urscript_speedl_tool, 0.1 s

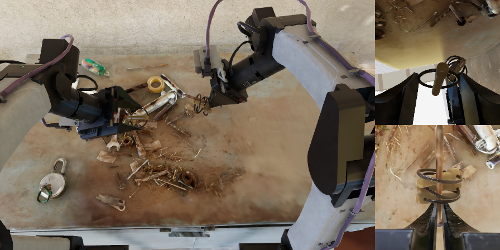R 61 578 342, -75 66 -10, -12 1 99, 5. L -120 562 289, 48 86 18, -3 -18 98, 48. Camera 692, 0 90 44, 100 0 0

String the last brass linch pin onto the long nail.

speedl(in_tool([0.000, 0.000, 0.000, 0.00, 0.00, 0.00]), a=5) # right
rq_move(255) # right
speedl(in_tool([-0.071, 0.004, 0.030, -0.07, -0.11, -0.06]), a=5) # left
rq_move(165) # left
